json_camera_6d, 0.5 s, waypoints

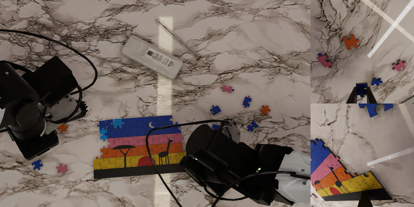R 66 124 849, -45 9 89, 68 67 28, 0. L -232 74 828, -9 37 92, 54 80 -27, 13. Camera 859, 2 -32 -95
{"right": {"position": [0.066, 0.124, 0.849], "rotation": [0.573, -0.734, 0.365, 0.683, 0.674, 0.284], "gripper": 0.000}, "left": {"position": [-0.232, 0.074, 0.828], "rotation": [0.836, -0.477, 0.270, 0.541, 0.796, -0.271], "gripper": 0.013}}

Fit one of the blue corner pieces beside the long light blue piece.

{"right": {"position": [0.076, 0.123, 0.855], "rotation": [0.597, -0.728, 0.337, 0.689, 0.680, 0.248], "gripper": 0.000}, "left": {"position": [-0.151, 0.032, 0.828], "rotation": [0.336, -0.879, 0.338, 0.942, 0.311, -0.127], "gripper": 0.011}}
